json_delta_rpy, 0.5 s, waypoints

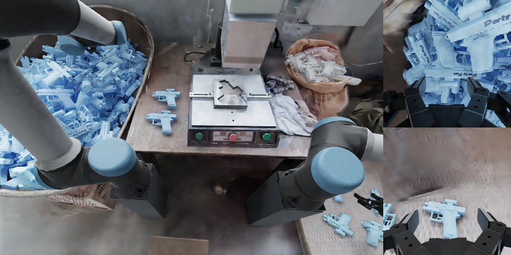R 87 -826 202, 77 5 -63, 6 -100 -2, 85. L 584 567 694, 51 5 -86, -66 66 -35, 62. Camera -210 71 1169, 57 4 -82, 7 -100 0

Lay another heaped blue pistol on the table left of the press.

{"right": {"position": {"x": 0.4, "y": -0.6, "z": -0.4}, "rotation": {"roll": -0.3, "pitch": 0.2, "yaw": 0.0}}, "left": {"position": {"x": 29.7, "y": 36.0, "z": -6.0}, "rotation": {"roll": 1.8, "pitch": -2.6, "yaw": -4.1}}}
